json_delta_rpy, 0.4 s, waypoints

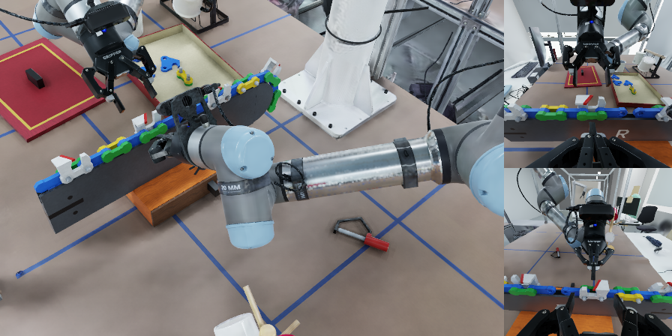R 583 -66 241, 0 82 -57, 100 1 1, 72. L 585 17 199, 0 -82 -57, -100 0 0, 0. Camera 936 621 904, -47 -46 -75, -75 66 7

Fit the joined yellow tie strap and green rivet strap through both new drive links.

{"right": {"position": {"x": 0.4, "y": 0.4, "z": 8.5}, "rotation": {"roll": -0.1, "pitch": 0.1, "yaw": -0.1}, "grip": 1.00}, "left": {"position": {"x": -0.4, "y": -0.8, "z": 0.0}, "rotation": {"roll": -0.1, "pitch": 0.0, "yaw": 0.0}}}
